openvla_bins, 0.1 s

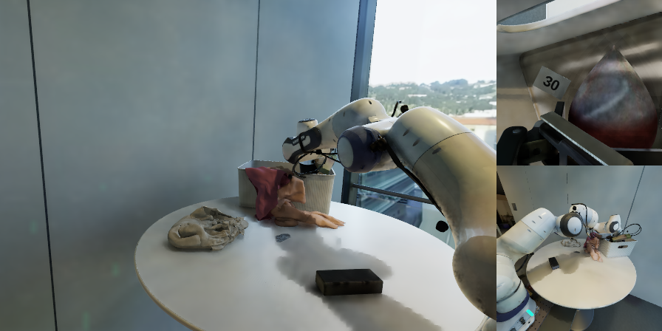R 273 132 1175, 12 90 42, -49 42 -76, 88. Camera 331, 4 -99 -15

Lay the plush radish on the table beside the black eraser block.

128 128 128 128 128 128 139
